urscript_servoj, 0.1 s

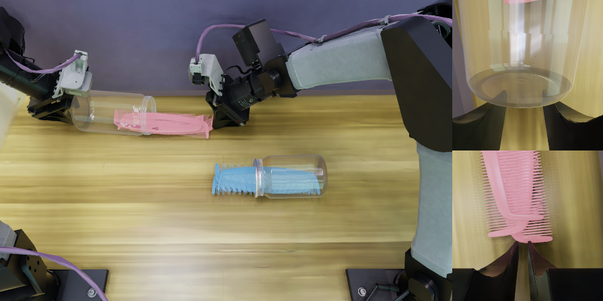R joints 34 119 75 -9 -35 -36, 348 24 19, 7 75 -66, 99 -12 -2, 10. L joints 13 111 76 -56 31 108, 361 336 39, 11 -50 -86, -99 3 -15, 39. Camera -72 1 572, 53 0 -85, 0 -100 0
servoj([0.5971, 2.0852, 1.3037, -0.1603, -0.6152, -0.6367]) # right
rq_move(227) # right
servoj([0.2341, 1.9332, 1.3311, -0.9825, 0.5408, 1.8805]) # left
rq_move(141) # left

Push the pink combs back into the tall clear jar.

servoj([0.5936, 2.0892, 1.2995, -0.1505, -0.6175, -0.6399]) # right
rq_move(229) # right
servoj([0.1580, 1.8583, 1.2822, -0.9326, 0.5425, 1.7643]) # left
rq_move(139) # left
